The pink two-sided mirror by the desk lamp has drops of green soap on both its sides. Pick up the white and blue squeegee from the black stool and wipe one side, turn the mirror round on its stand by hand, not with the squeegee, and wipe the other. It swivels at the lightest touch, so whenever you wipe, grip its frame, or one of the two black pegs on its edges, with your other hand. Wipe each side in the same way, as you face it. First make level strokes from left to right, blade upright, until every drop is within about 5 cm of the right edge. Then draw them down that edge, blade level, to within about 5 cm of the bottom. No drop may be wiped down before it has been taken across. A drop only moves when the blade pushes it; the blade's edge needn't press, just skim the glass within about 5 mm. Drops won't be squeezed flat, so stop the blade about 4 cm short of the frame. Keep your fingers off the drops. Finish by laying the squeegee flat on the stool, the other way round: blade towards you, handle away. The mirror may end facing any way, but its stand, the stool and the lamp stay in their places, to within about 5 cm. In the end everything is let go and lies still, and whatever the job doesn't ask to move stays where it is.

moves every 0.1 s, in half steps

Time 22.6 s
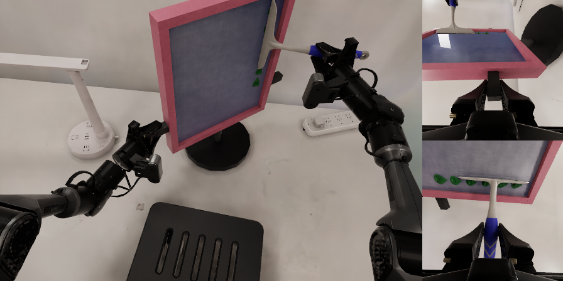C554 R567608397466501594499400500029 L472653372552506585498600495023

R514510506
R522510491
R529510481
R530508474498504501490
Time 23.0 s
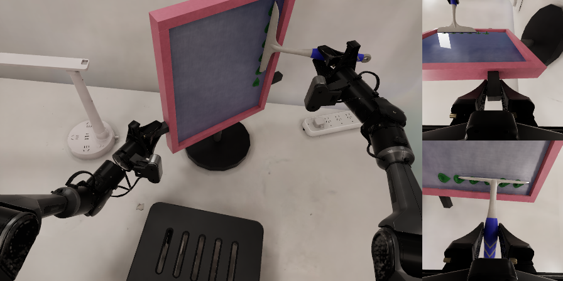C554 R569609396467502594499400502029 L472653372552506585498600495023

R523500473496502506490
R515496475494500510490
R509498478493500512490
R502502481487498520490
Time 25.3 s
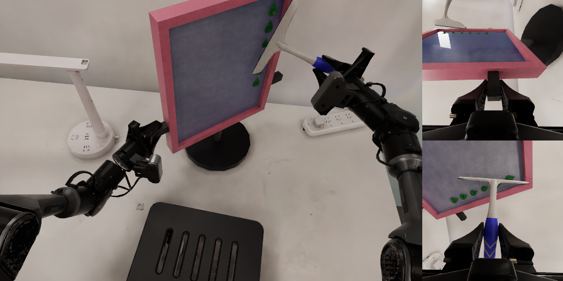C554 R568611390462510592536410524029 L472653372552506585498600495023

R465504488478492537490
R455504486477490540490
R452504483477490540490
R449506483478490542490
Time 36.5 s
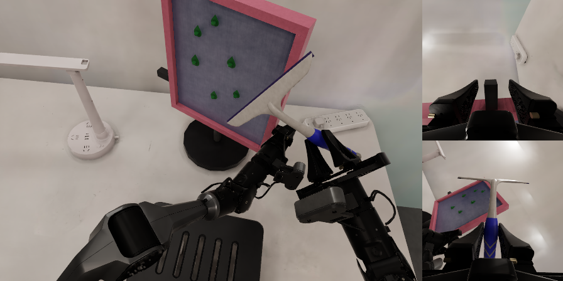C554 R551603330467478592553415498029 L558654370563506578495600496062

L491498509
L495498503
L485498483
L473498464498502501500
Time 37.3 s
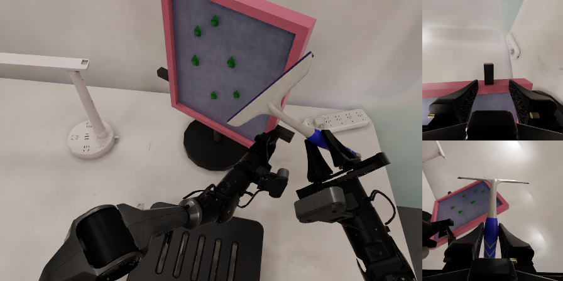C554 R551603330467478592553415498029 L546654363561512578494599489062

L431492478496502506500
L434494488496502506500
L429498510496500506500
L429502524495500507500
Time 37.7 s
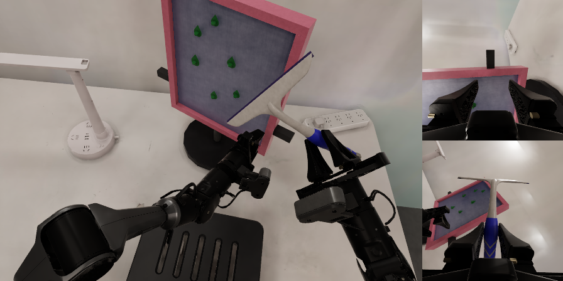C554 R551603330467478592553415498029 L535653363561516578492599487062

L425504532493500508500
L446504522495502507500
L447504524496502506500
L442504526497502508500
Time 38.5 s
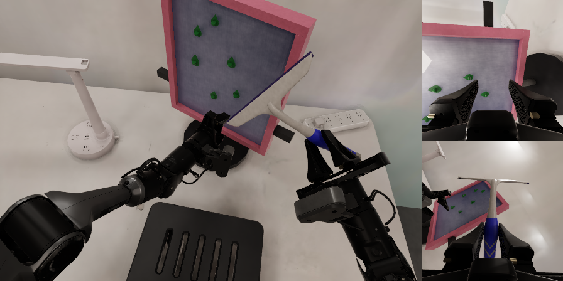C554 R551603330467478592553415498029 L514652375557522579488597481062

L434506539496500506500
L449504527
L452500530
L449498536
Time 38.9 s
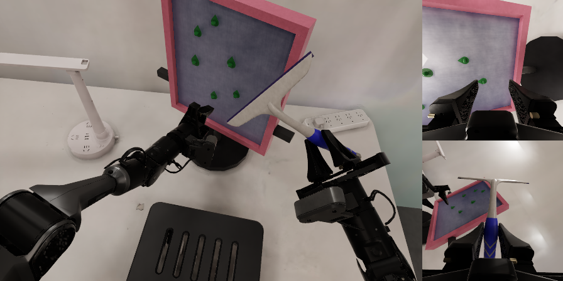C554 R551603330467478592553415498029 L503652381556525579487597479062

L441496544503500501500
L455500535
L458506536
L455506544504502500500
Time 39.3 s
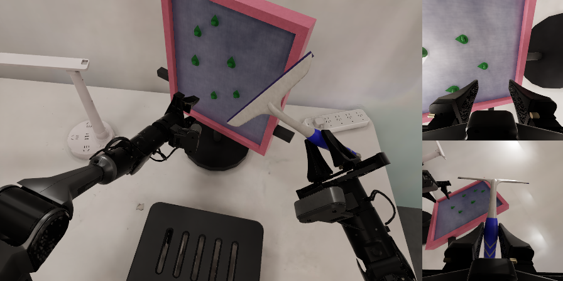C554 R551603330467478592553415498029 L494652388555524580487597480062

L448502552505502497500
L461502539
L464502540504500498500
L460502546505500497500
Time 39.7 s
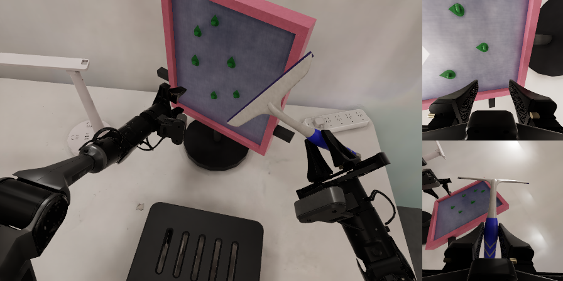C554 R551603330467478592553415498029 L485651397554521582489598482062

L455502553507502496500
L462504541505502497500
L464504540505502497500
L468502540507502496500
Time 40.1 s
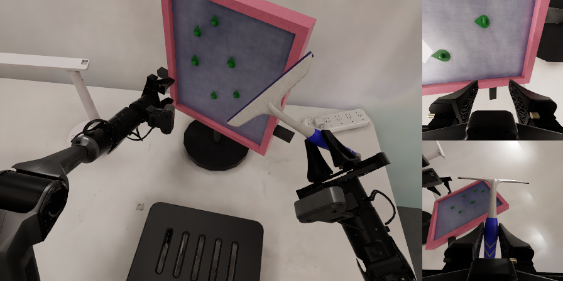C554 R551603330467478592553415498029 L477651405553518583491598485062

L473502540507502496500
L471504536505502497500
L481504525
L487504520504504498500
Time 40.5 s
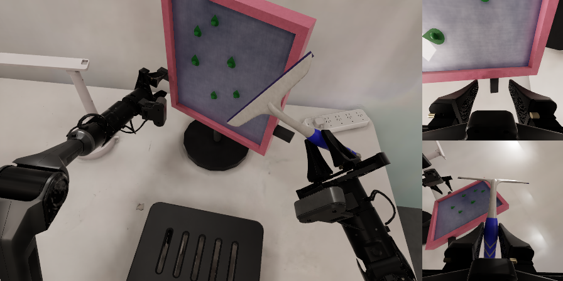C554 R551603330467478592553415498029 L471651411552515584493599487062

L492504515
L494504514504502498500
L495506512
L495506512
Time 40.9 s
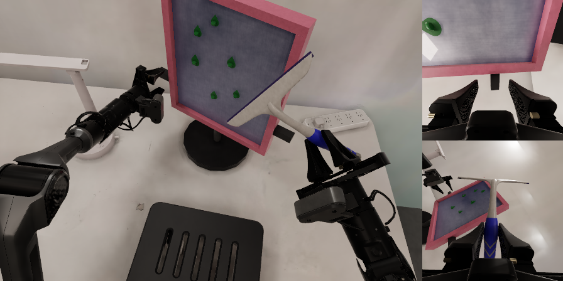C554 R551603330467478592553415498029 L469651414552513584493599489062

L495504512504502498500
L494504510
L496506506
L502506504
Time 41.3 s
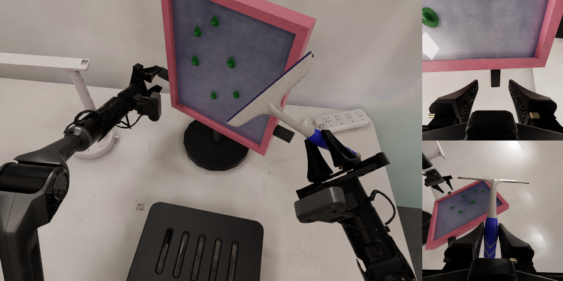C554 R551603330467478592553415498029 L467651416552512585494599490062

L504506500
L508506498
L507506496
L505506497
L505504497
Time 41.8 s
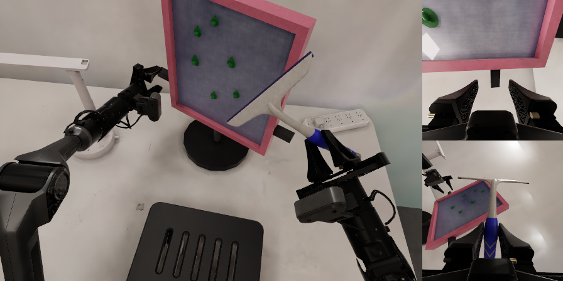C554 R551603330467478592553415498029 L468651416553511584494599490062

L504504498
hold
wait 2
L509502513501500497500
L518504527503500496500
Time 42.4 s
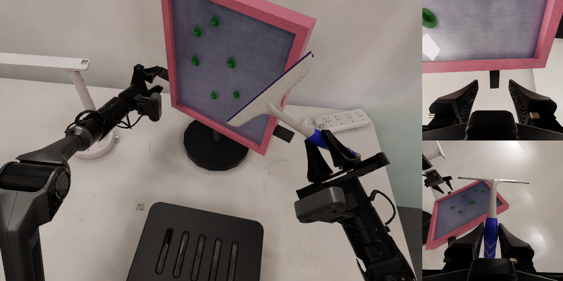C554 R551603330467478592553415498029 L468652417553511584494599491062

L526504540505498496500
L533504549506498495500
L530504543505496496500
L523506538504496498500
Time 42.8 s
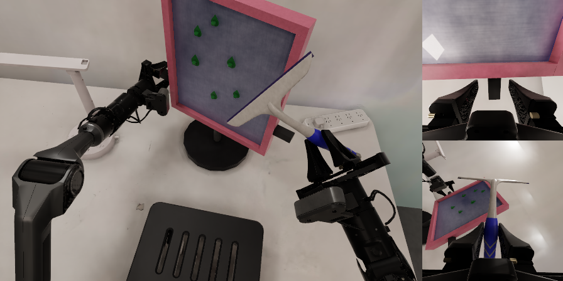C554 R551603330467478592553415498029 L473653424554506584497600495062

L511504523
L505502511
L502500504500496500460
L502500504500498500460
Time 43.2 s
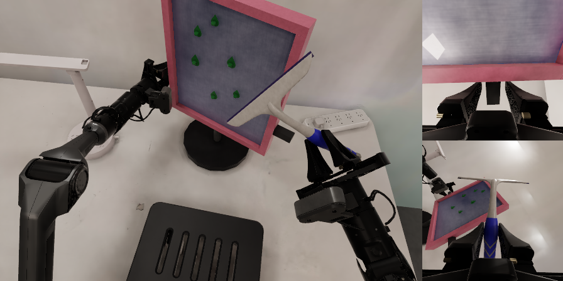C554 R551603330467478592553415498029 L474653426553505585498600495037

L501500502498498501472
L501502502498498501491
hold
hold
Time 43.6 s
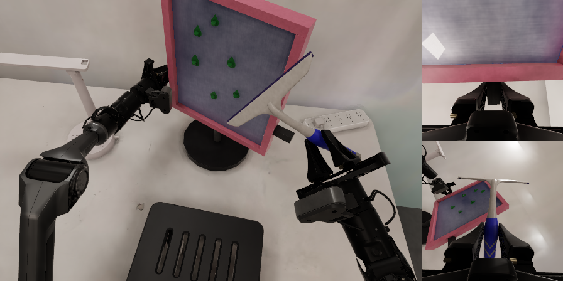C554 R551603330467478592553415498029 L474653426553505585498600496022

hold
L501502502498498501506
L500502500
L489504483
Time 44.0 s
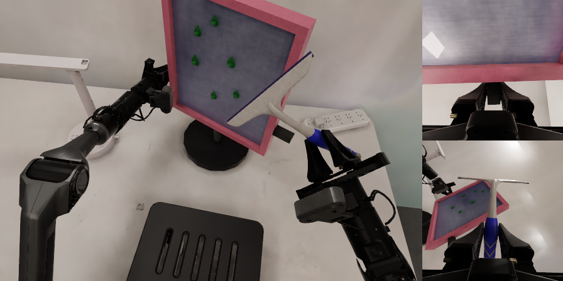C554 R551603330467478592553415498029 L474653426552505585497600495022

L479504466
L469504442500502500500
L466504425
L471502427503506501500
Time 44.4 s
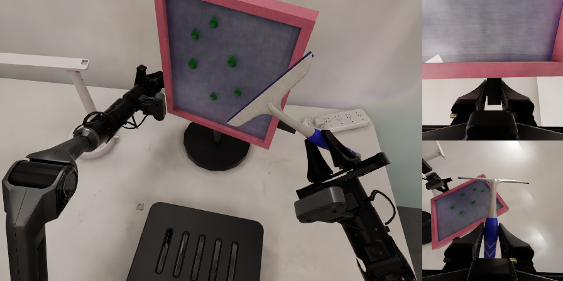C554 R551603330467478592553415498029 L469653418551507586498600493022

L478502424504506500500
L482502418505506502500
L484500417505506502500
R496504511500502496490 L493502412504506503500
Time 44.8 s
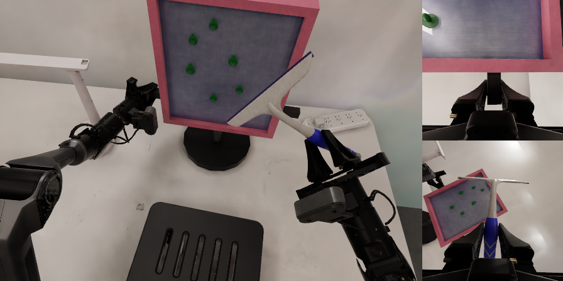C554 R551603330467478592553415498029 L465653405553506585500600493022

R490510520500502491490 L498500410506506504500
R490510525501502488490 L503500414506506504500
R484512535502504486490 L511498412507504505500
R475514544503504483490 L519498411507502505500
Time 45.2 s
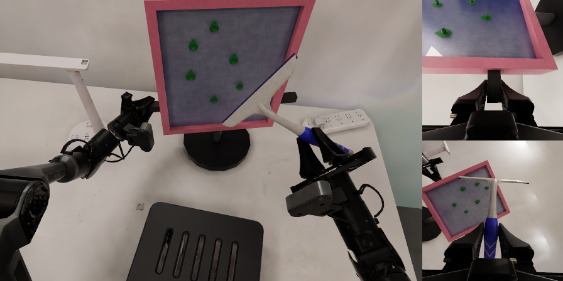C554 R548607335466482592547412500029 L465653391553506585501600492023

R474516546504504480490 L520498414507502505500
R469526551504504476490 L528496420507502505500
R464532553503504474490 L532496424507502505500
R461532552505504473490 L534496428507500505500
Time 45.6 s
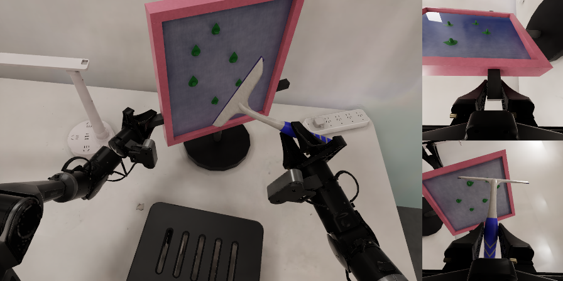C554 R543615344466488593535406500029 L469653380551507586501600492023

R459534549505504473490 L531496440509502505500
R458536545504504471490 L529494450509504505500
R458536541504504471490 L525494459507504505500
R461534535505504473490 L519494471507504505500
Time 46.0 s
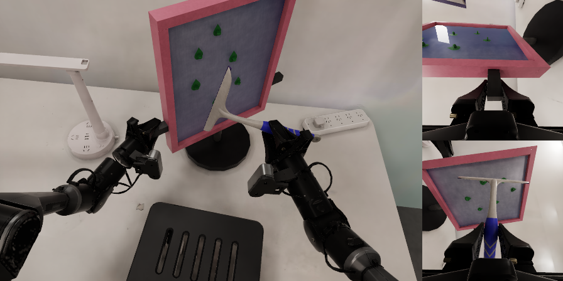C554 R535624351466495594519402501029 L471653374550506587501600493023

R467530527505504478490 L514494480507506505500
R471522523504502480490 L512494483507506505500
R476512519506502484490 L512494483507506505500
R483502515505502488490 L512494483507506505500
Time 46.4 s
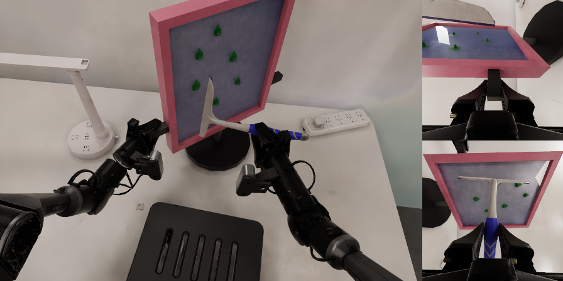C554 R531631355466499594508400502029 L472653373550506587501600493023

R486500512505502491490 L513494485507506505500
R487498509505500493490 L510494488504506505500
R488498508505500493490 L505494493504504505500
R488496508505500493490 L504494498
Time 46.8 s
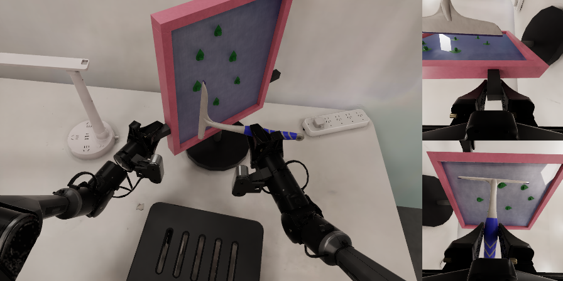C554 R529634356467502594503400503029 L473653371551506586499600494023

R488494508506500495490 L502494499
R490494507506500495490 L501496502
R491492504505500496490 L501496502
R493488504 L501496502
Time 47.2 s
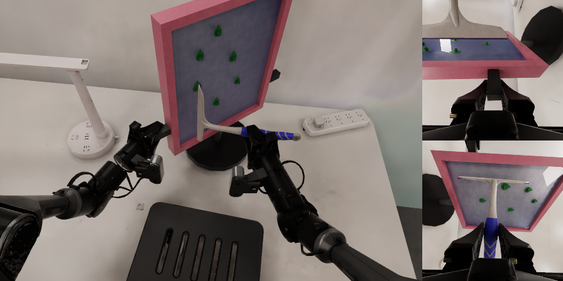C554 R528636357467502594500400503029 L473653371552506585498600494023

R495484503 L501496502
R496484502 L501496502
R498486501 L501496502
R498486501
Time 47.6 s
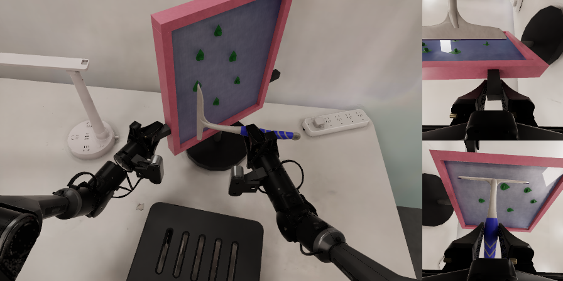C554 R527635357467502594500400502029 L473653371552506585498600494023

R498488501
R498490501
R500494500
R500496500
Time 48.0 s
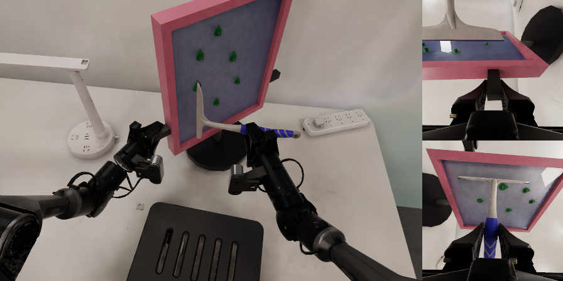C554 R527634358467501594500400501029 L473653371552506585498600494023

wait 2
R492498511500498500490
R483498524500494500490
R472502538500492500490
R467512545497492499490
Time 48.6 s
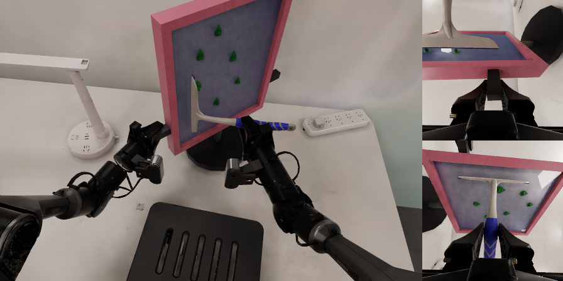C554 R523632361464498593501400499029 L473653371552506585498600494023

R474516542495496498490
R481516534
R496514524
R507514519
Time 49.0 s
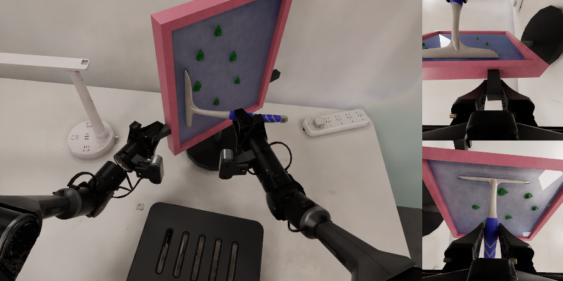C554 R521633367463499593500400499029 L473653371552506585498600494023

R526514525
R544514534
R561512543
R569512551
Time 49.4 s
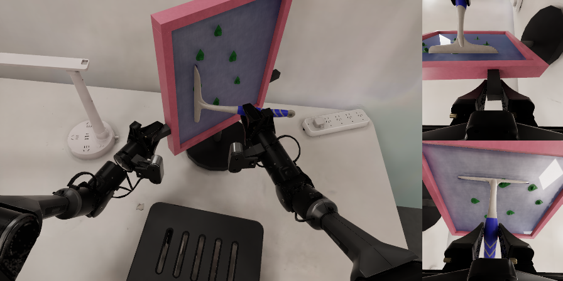C554 R527633372462499593500400499029 L473653371552506585498600494023

R564512544
R565512546
R568512549
R569512551
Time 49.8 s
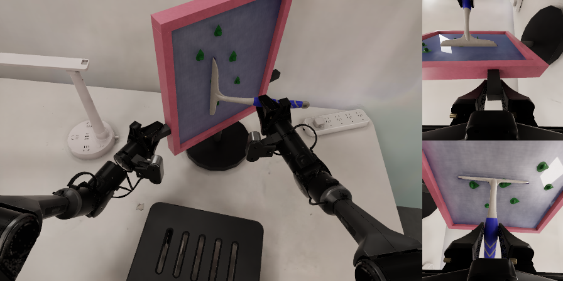C554 R538633380462500593499400500029 L473653371552506585498600494023

R573512549
R574510551498500501490
R570508548
R573506549
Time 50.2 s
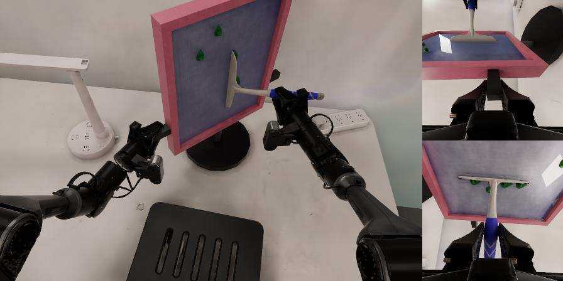C554 R549634388462500593499400500029 L473653371552506585498600494023

R574506551
R572506547
R575508548
R577508549
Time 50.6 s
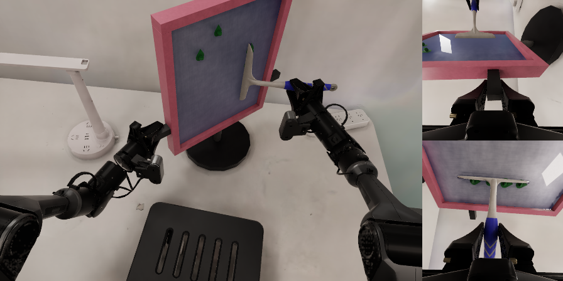C554 R559634396462500592499400500029 L473653371552506585498600494023

R564508540
R553508532
R546508526
R533508517
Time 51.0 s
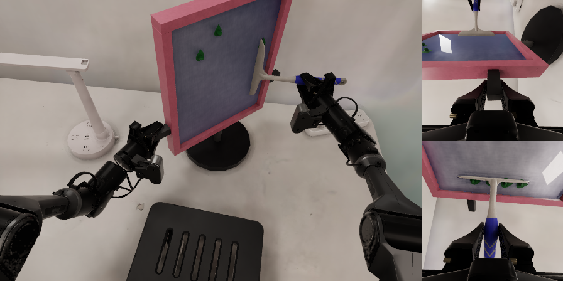C554 R566634402461500592499400500029 L473653371552506585498600494023

R525508510
R518508505
R514508502
R522506487
